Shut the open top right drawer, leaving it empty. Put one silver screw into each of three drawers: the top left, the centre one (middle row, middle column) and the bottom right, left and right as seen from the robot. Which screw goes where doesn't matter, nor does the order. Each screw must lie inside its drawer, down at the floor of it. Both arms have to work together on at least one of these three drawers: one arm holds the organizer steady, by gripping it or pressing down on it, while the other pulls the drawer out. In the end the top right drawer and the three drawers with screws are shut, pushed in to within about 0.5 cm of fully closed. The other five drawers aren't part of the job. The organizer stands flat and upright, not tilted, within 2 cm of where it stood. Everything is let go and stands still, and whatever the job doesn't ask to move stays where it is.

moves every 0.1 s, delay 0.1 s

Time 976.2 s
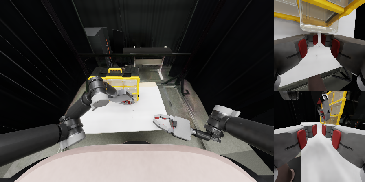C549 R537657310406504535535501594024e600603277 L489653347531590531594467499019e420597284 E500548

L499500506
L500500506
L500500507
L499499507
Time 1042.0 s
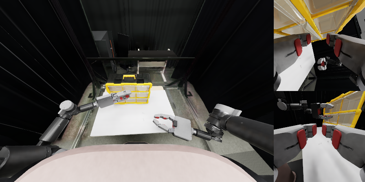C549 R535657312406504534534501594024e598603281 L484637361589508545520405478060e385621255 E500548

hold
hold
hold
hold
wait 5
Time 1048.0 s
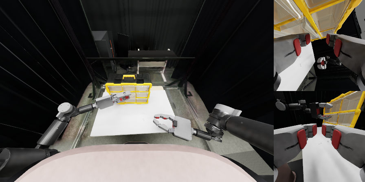C549 R535657312406504534534501594024e598603281 L484636358589508546521405477060e385622251 E500548

hold
hold
hold
hold
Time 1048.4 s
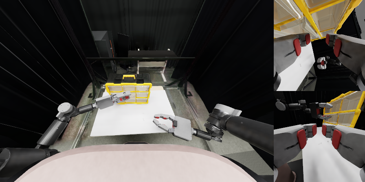C549 R535657312406504534534501594024e598603281 L484636358589508546521405478060e385622251 E500548

hold
hold
hold
hold
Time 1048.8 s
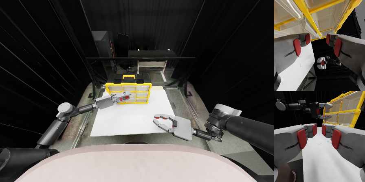C549 R535657312406504534534501594024e598603281 L484636358589508546521405478061e385622251 E500548

hold
hold
hold
hold
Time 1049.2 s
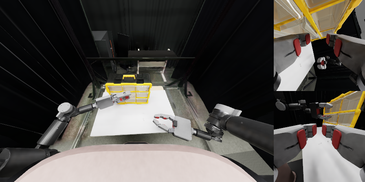C549 R535657312406504534534501594024e598603281 L484636358589508546521405478060e385622251 E500548

hold
hold
hold
hold
hold
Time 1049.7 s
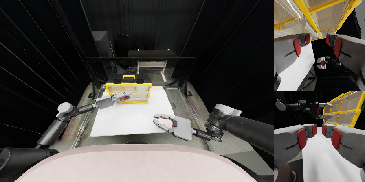C549 R535657312406504534534501594024e598603281 L484636358589508546521405478060e385622251 E500548

hold
hold
hold
hold
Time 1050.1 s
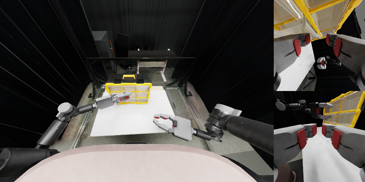C549 R535657312406504534534501594024e598603281 L484636358589508546521405478060e385622251 E500548

hold
hold
hold
hold
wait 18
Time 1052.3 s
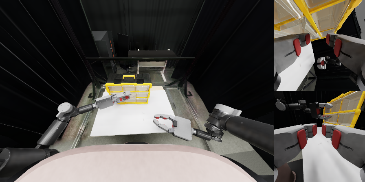C549 R535657312406504534534501594024e598603281 L484636358589508546521405478060e385622251 E500548

hold
hold
hold
hold
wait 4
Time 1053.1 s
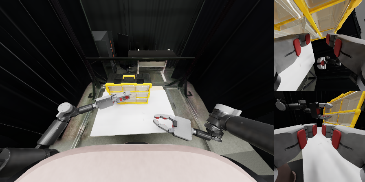C549 R535657312406504534534501594024e598603281 L484636358589508546521405478060e385622251 E500548

hold
hold
hold
hold
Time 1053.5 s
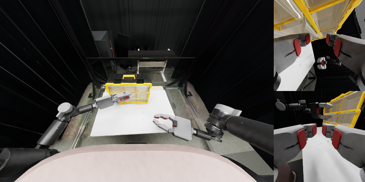C549 R535657312406504534534501594024e598603281 L484636358589508546521405478060e385622251 E500548

hold
hold
hold
hold
hold
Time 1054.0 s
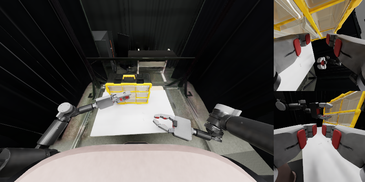C549 R535657312406504534534501594025e598603281 L484636358589508546521405478060e385622251 E500548

hold
hold
hold
hold
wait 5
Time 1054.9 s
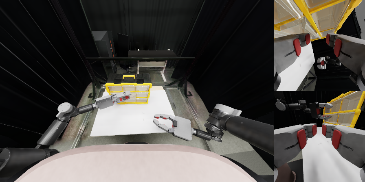C549 R535657312406504534534501594024e598603281 L484636358589508546521405478060e385622251 E500548

hold
L500499494
L500499488
L500500486
